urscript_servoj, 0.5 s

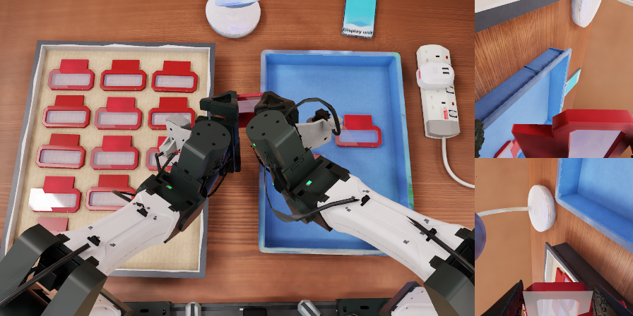R joints 43 90 46 8 28 110, 362 -31 145, 84 13 -52, -52 -6 -85, 45. L joints -37 88 35 24 -11 -109, 352 33 120, 79 -34 -50, 54 2 84, 91. Camera 35 22 888, 30 0 -95, -1 -100 -1
servoj([0.7460, 1.5723, 0.8051, 0.1342, 0.4900, 1.9215]) # right
rq_move(129) # right
servoj([-0.6454, 1.5439, 0.6023, 0.4135, -0.1952, -1.9075]) # left
rq_move(1) # left

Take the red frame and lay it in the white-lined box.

rq_move(167) # right
servoj([-0.6418, 1.5429, 0.6263, 0.4193, -0.2034, -1.9037]) # left
rq_move(0) # left
